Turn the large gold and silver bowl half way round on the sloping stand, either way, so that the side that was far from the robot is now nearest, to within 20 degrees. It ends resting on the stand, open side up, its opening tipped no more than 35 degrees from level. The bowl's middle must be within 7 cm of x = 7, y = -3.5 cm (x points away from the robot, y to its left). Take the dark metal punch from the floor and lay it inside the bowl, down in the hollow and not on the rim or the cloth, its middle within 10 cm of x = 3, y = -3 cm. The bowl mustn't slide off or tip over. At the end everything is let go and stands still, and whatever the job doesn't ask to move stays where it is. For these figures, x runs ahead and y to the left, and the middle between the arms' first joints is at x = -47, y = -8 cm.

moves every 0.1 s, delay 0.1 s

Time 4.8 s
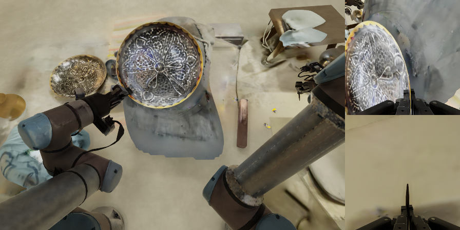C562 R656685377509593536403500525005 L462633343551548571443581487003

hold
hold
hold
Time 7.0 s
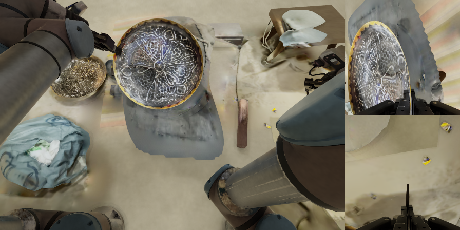C562 R634648356508588548402500518005 L457611369562577515429547552004

R433487471508496499496 L536475543501547523497
R432489472508495499496 L541477540501547523497
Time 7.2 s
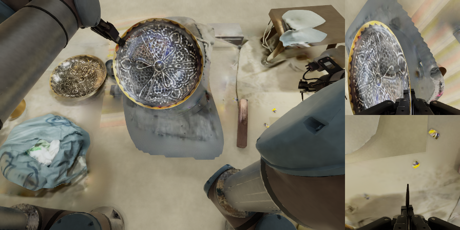C562 R626646352508586551401499516005 L460607375556583504436540566004

R432489472507495498496 L546480535501547524497
R432490472507495498496 L550482532501547524497
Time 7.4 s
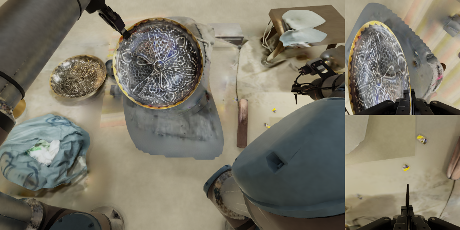C562 R618645349507584554401499514005 L465604380548588495446534577004

R432490472507495498496 L554485526501547524497
R432490472508495498496 L557488522501547524497
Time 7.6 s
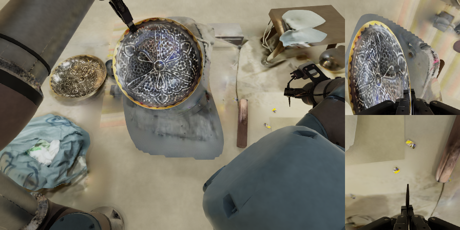C562 R610644346507583556401500512005 L470602384537592487459529587004

R432490472508495499496 L559491515501547524497
R432490472508495499496 L561493511501547524497
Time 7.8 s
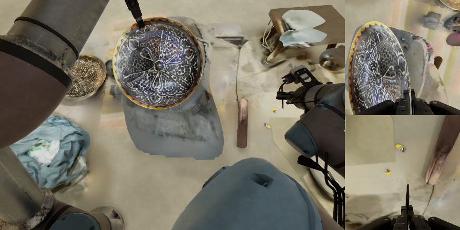C562 R601643342506581559401500510005 L477601387524595481474525593004

R431491472508495499496 L562497504501547524497
R431491472507495499496 L563499499501547524497
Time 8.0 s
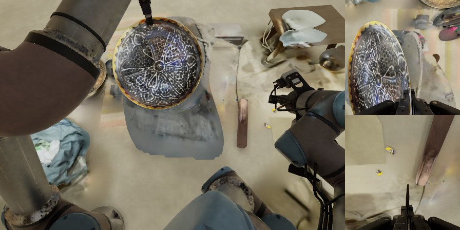C562 R593641339505579562400500508005 L484600388510597478491523597004

R434491473507496499496 L562503492501547524497
R437491474507496499496 L561506488501547524497
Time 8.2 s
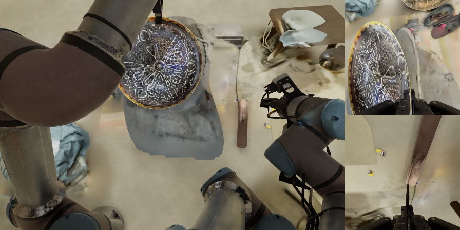C562 R585640336505577564400501506005 L491599388496597478507522597004

R445493477506497499496 L558509482501546523497
R452494480505497499496 L555511479501545523497
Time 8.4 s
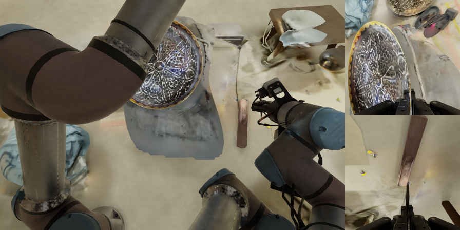C562 R577639333504575566400501505005 L499600387483597481524523594004

R464495485504497499496 L548515478501541521497
R473496489503498500496 L543519478501538519497
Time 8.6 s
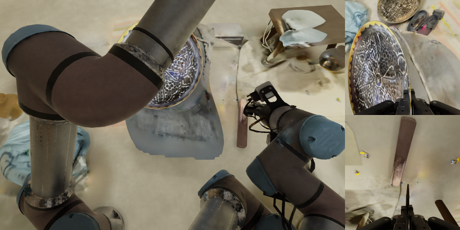C562 R572638330503573568400502503005 L505601384470594485539526589004

R483498493 L533524485501530516497
R489498496 L524524491501524512497
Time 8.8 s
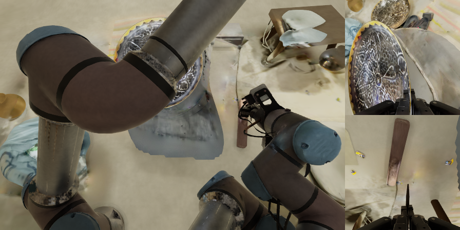C562 R568638329503572569400502502005 L511604381461591491550530581004

R494499498 L516523498501515508497
R497499499 L509522503500509505497
